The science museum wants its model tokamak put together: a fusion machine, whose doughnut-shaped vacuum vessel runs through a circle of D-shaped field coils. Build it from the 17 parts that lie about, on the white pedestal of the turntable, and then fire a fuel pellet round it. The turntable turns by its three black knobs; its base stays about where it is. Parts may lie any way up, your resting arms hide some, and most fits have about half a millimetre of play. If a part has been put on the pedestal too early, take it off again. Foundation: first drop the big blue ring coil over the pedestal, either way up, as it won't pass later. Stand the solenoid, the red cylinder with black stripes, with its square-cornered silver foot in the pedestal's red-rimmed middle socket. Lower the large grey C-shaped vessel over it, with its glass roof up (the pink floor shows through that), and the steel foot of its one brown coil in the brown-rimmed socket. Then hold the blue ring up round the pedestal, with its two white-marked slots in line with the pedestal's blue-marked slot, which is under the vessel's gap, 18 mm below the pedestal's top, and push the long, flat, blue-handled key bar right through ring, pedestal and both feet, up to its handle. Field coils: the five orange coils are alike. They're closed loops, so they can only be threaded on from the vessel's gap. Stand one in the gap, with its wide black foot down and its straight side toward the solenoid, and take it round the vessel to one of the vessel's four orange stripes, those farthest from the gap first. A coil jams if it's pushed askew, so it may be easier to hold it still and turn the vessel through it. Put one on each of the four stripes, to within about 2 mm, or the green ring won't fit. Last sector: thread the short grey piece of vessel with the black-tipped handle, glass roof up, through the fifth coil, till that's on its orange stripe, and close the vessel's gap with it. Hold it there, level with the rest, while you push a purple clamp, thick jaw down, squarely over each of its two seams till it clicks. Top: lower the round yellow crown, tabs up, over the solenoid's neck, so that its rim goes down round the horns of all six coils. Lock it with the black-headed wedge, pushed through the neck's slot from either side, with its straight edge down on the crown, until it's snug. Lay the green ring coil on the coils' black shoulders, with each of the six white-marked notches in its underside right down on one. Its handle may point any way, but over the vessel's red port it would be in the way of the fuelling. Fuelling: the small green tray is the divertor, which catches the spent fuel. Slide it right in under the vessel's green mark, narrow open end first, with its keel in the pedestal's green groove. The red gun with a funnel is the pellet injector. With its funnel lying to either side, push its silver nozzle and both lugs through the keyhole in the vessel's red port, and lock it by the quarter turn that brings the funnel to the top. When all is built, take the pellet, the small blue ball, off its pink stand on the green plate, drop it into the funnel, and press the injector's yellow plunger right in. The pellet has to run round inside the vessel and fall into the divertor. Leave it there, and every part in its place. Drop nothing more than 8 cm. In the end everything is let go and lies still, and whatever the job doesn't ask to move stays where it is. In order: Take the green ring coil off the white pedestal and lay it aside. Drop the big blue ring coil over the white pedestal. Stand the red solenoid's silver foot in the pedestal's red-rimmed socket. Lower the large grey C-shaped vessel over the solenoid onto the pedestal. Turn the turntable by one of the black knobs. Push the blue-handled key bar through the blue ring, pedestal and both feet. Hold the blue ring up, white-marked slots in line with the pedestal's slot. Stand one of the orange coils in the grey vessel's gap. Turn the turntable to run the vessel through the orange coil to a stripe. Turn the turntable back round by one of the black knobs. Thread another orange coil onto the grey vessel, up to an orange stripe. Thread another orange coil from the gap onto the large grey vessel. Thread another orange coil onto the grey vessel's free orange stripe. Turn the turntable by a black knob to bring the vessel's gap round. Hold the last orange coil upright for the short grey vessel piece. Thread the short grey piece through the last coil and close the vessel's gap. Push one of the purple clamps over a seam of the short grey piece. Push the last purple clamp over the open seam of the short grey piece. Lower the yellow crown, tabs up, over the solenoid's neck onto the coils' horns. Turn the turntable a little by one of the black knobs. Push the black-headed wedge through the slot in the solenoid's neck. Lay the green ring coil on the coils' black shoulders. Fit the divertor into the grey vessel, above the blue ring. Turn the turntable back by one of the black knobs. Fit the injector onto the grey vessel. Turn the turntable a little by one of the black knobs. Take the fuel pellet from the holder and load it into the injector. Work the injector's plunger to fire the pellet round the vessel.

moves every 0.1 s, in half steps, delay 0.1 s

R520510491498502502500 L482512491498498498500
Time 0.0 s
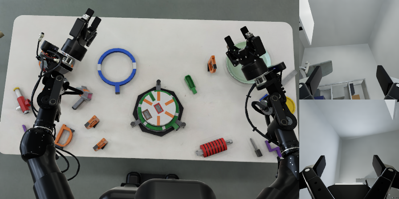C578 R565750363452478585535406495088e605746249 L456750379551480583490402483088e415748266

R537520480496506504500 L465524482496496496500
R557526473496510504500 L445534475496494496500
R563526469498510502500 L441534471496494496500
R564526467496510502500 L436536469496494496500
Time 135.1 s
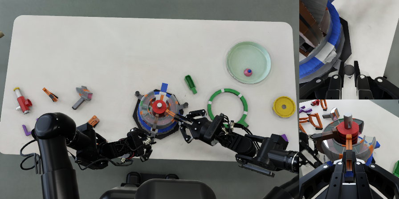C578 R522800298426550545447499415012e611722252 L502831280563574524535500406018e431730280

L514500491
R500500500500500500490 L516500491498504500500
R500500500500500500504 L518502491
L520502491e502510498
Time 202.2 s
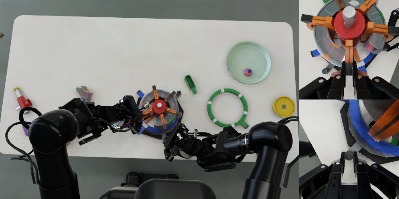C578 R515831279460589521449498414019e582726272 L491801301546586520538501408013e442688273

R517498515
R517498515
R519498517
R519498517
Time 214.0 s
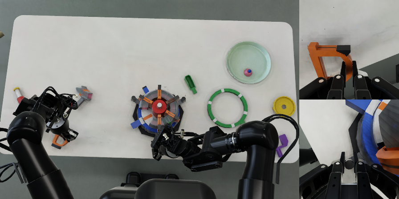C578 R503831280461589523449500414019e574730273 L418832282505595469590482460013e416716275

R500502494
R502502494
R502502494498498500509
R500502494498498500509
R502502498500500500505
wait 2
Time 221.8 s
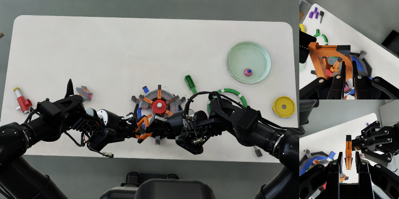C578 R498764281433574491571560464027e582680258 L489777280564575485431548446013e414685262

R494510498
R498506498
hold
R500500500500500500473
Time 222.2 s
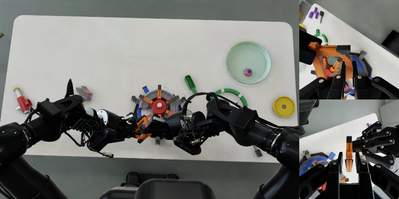C578 R497765280433574491572560464027e581681258 L489777280564575485431548446013e414685262

R500500500500500500473
R500500500500500500485
R500500500500500500488
R500500500500500500488
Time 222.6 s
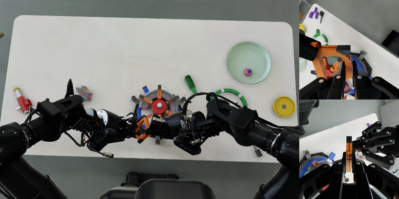C578 R497765280433574491572560464012e581681259 L488777280564575484431548446013e414685262

R500500500500500500488
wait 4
L500500500500500500514
L500500500500500500512
L500500500500500500509
hold
hold
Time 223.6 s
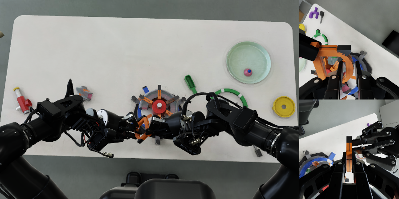C578 R497765280433574490572560464012e581681259 L489777280565575485431548446023e414685262

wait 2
L488488503
L476474505
L471468511
L471466513
R511492517500506500490 L483480511
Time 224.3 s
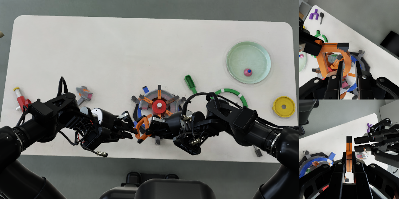C578 R497765280433574490572560464012e582681258 L484772280564575483431548446023e411684259

R522482535502510498490 L494492508
R533484552504516498490 L498500504
R539490558504520498490 L498500504
R545496560502522498490
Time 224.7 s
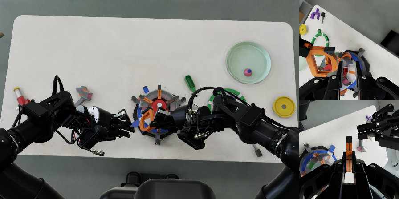C578 R502763288434575497569559459012e584680257 L483771281564575484431548446023e410683257

R528496539502512500490
R530498537502512498490
R542502544502516498490
R553500555502522498490
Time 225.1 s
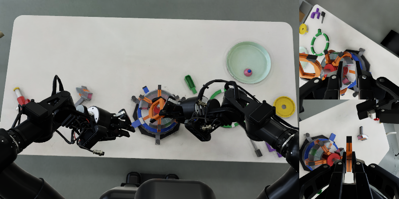C578 R510763298435576506565559452012e587680255 L483771281564575484431548446023e410683257

R534502534502514498490e502494494
R534502530502512498490e500492494
R544502538502514498490
R556502549502520498490
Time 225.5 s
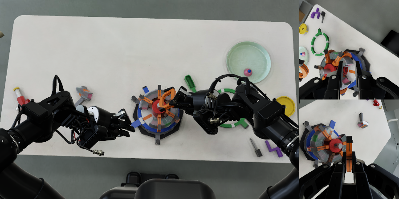C578 R519764306438577515560559446012e589680254 L483771282564575484431548446023e410683257

R536502530502512498490
R537504526502512498490
R552504534502516498490
R564506543502520496490
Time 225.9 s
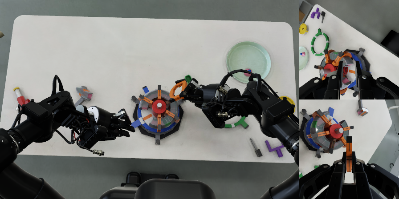C578 R526764312441578521556558441012e590681253 L483771282564575484431548446023e410683257

R539504526500512498490e496494498
R539504522500512498490e496494496
R551506528502514496490
R564506535502518496490
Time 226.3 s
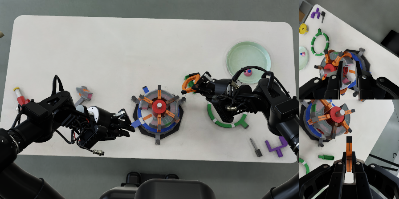C578 R536765318445579527551558436012e592681252 L483771282564575484431548446023e410683257

R543504522502512498490
R543504520502512498490
R557506523502514496490
R571510529500518496490
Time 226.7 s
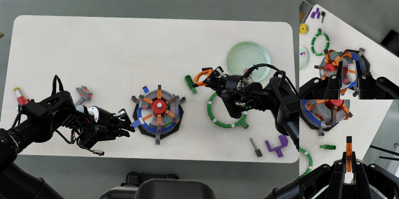C578 R548766324450580534545557432012e594682251 L483771282564575484431548446023e410683257

R543506516500510498490
R543506514500510498490e498498500
R559508517500512496490e498498500
R567508521502514494490
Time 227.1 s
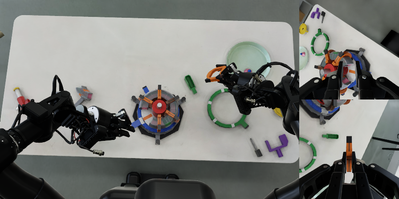C578 R560768327456581538540556428012e596683251 L483771282564575484431548446023e410683257

R541504512502510498490
R537504510500508498490
R537504510500506498490
R535504510500506498490
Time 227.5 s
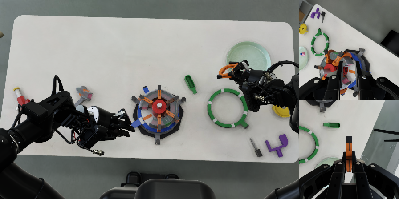C578 R568769330460582541537556426012e596683251 L483771282564575484431548446023e410683257

R526504507500506498490
R522502505
R518502503
R516502503500504500490
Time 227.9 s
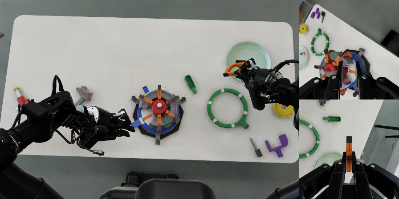C578 R572769331461582542535556425012e597684251 L483771282564575484431548446023e410683257

R516502503e492496502
R516502503e492496504
R514502505500502498490
R506500504
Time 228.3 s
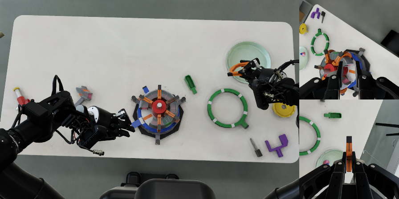C578 R576770332463582543534555424012e597684251 L483771282564575484431548446023e410683257

hold
hold
hold
R480490507502500504490 L496496508498494498500
R463480514504502508490 L491492518496486496500
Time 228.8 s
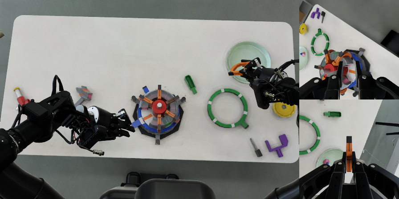C578 R575769332463582544533556424012e596684252 L483770282565574485432548445023e410683257

R441480519505500512490 L489496527492482496500
R429484521505500514490 L489502529490480496500
R427490522505500514490 L489508529490478496500
R456496510502500508490 L493508516494486498500
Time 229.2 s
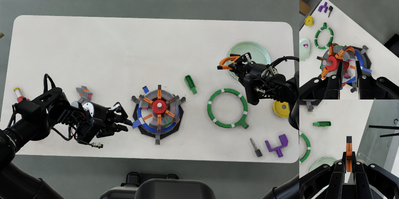C578 R562766337456576547527561426012e594684253 L481770288569572490442546433023e409684257

R454498506500500510490 L491508518494486498507
R438496511501502514490e500512510 L489510525492480496507
R423498514503502516490e497516514 L485516529490478496500
R452500506500500510490 L491510516494488498500
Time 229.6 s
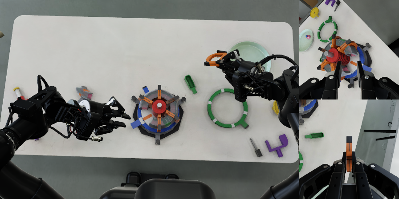C578 R553765339451573549521564426012e593685255 L479771291571570494450544425029e408686257

R454502502498500510490 L489512519494486498500e488516501
R438498507501504514490 L485516525492480496500e486520503
R422500504501504518490 L483518527490478496500
R452502500498500510490 L489512517494486498500
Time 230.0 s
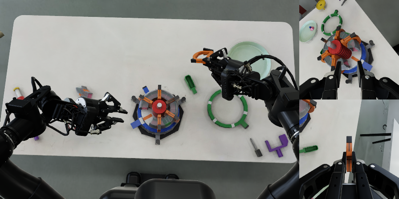C578 R540765340445566551512566426012e591687258 L476774296574568500462540417029e406689258

R454504498496500510490 L487514517494486500500
R438502501499504516490 L481518523492480498500
R422504498497504518490 L477522527490478498500
R452504496496502510490 L485516515494486498500
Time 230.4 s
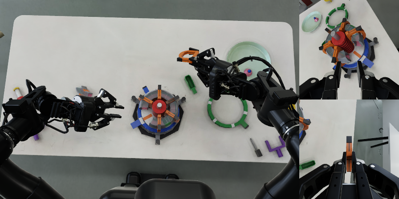C578 R530765341441563551505566425012e588688261 L474776300574567504472537412029e405691259

R452504494496502510490 L485518513494488500500
R440506493497504514490 L479522519492482498500
R423508486495504516490 L473528523490478498500e488522503
R453506490494502510490 L483518515492486500500
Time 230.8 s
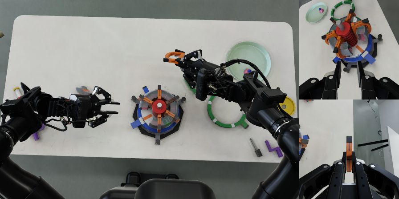C578 R519766340437558551497564423012e585690263 L470780304574567509482533407029e404693260

R453506488494502510490e494516510 L483518513494486500500
R439506487493506516490 L475524519492480498500
R423510478489506519490 L467530520490478500500
R455510486492502510490 L479520511494486500500
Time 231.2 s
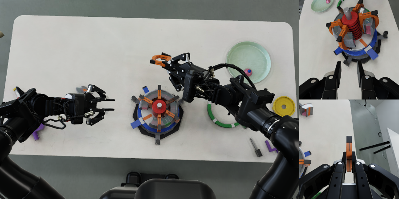C578 R508767338433554551487559420012e583693266 L465784307573567515494528404029e403696260

R455510482492502510490 L479520511494486500500
R443510479491508514490 L471528515490480500500
R426514468487506517490 L463536518490478500500
R455510478492502510490 L476522509494486500500
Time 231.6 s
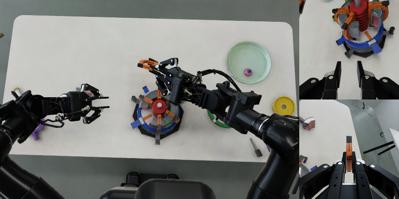C578 R497769334431551551478552418012e579696268 L460789311571568520506522403029e402698260

R459512478490504508490 L476524507494486502500
R449518470487508513490 L469530512490480502500
R434522457483506515490 L459538512488478503500
R461516472488502509490 L474524505494488500500
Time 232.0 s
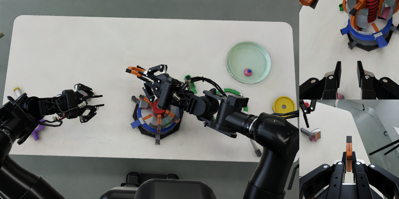C578 R486772328429549550469541414012e575700271 L453795314567570526520516403029e401701261

R465516472490502508490 L474526501494488502500
R456524466485506511490 L464532506492482502500
R444534451481506513490 L454540508490476502500
R466520470490504508490 L470526503492486502500
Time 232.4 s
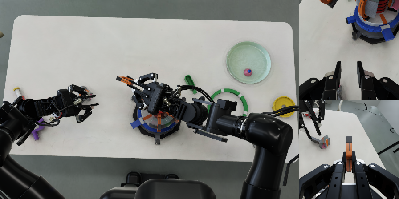C578 R479776323427549548464532412012e572704273 L448800315564572529529513405029e401704261

R472528469490502506490e494534508 L470528499492486502500
R468538466486506509490e490546508 L460534502492480502500
R462550452483506511490 L450544498490478504500
R474530467490502506490 L468528498494488502500
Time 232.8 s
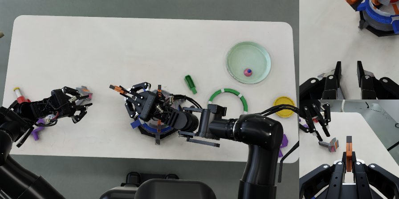C578 R472784316426549546458521412012e569712275 L439807315558575533542508410029e400707261

R483532471494500504490 L470528495492488502500
R482544467494502504490 L460536498490480502500
R480560453490502504490 L450544494490478504500
R485536471494500504490e500546498 L470528493494488504500
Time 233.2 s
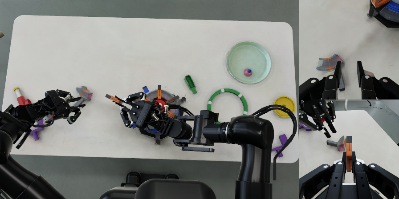C578 R469791310425549545457516411012e566719275 L433812315553577535551504414029e399710261

R490532466e506546496 L468530492494488504500
R492536462 L460536492492482504500
R490544452496498502490 L455542488490482504500
R490532462 L468532492492486502500
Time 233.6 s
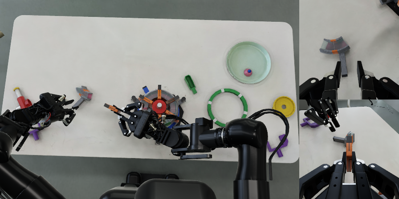C578 R467800302424548544457514411012e566728275 L424819314546581538562502421029e398713261

R497516482e510530494 L482530495494490502500
R498504494e516524495 L492530498496494502500
L494528498498496502500
L494524498498496502500
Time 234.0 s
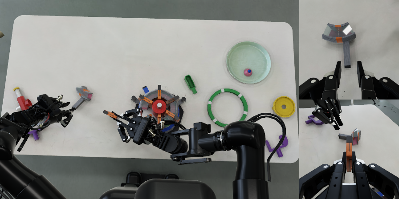C578 R466802299424549543458513410012e566733274 L421824313543582538565501424029e399717262

R502498504 L496518500498496500500
R502498504 L498516502
Re514518495 L498516500498496500500
Re516522493 L498516498
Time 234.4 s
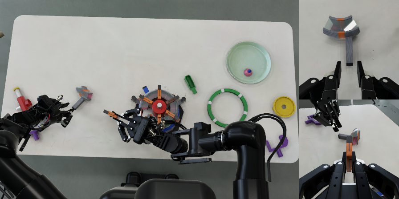C578 R466802299424548543458514410012e566733274 L419828313541583538567500426029e399719263

L498516498498496502500
L500510500
L502504500e496506494
L502502498e494506494
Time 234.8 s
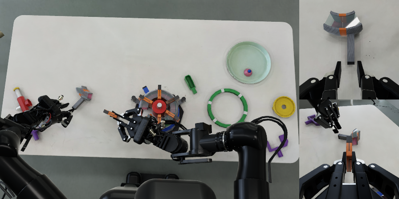C578 R466802299424548543457513411012e568735273 L419830314540583538569500427029e399721263

hold
hold
hold
hold
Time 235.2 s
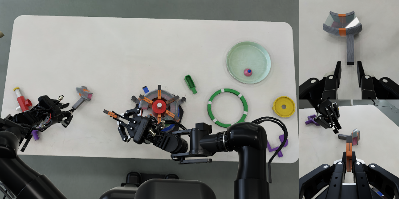C578 R466802299424548543457513411012e568736273 L419830314540583538569500428029e399722263

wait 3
L508514506
L515528511
L517532513
L515528511
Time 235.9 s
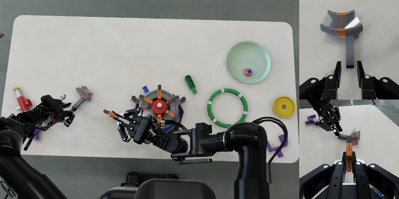C578 R466802299424548543457513411012e568736273 L421834315540583538569500428029e400724264

L510522510
L508516508
L504508504
hold
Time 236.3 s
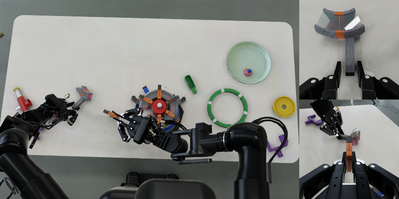C578 R466802299424548543457513411012e568736273 L422838316540583538569500428029e403729265

L500500502500500498470
L500500502500500498470
L500500500500500500483
L500500500500500500486
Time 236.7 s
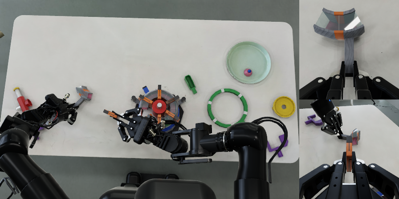C578 R466802299424548543457513411012e568736273 L423838316540583538569500428015e403729265

L500500500500500500486
L500500500500500500486
L500492500
L500484500
L500470502
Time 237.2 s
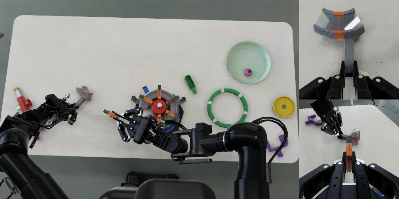C578 R466802299424548543457513411012e568736273 L423837316540583538569499428015e403728265

L498462502
L498474504
L498490504
hold
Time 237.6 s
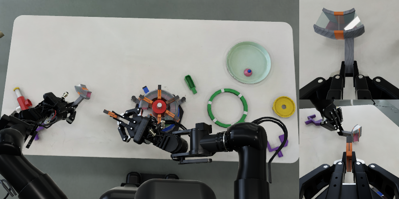C578 R466802299424548543457513411012e569735273 L423832317540583538569500428015e401723265

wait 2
R500478502 L509490486498506504490
R500456506498502500490 L519482469496510506490
R505436514 L530480454496516508490
R511430517502504500490 L535486444498518510490
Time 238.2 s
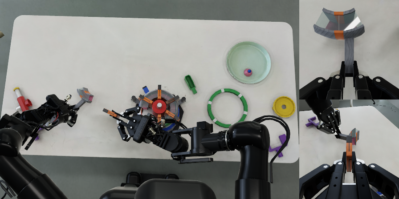C578 R467795300424549543457512411012e571731273 L426830310539586533564501423015e401718264

R513430519e528470501 L539490442498518508490
R521436523504504502490e536474496 L537488442498518506490
R533440528504506502490 L535486442498518506490
R537446528504506500490 L535484442498518506490
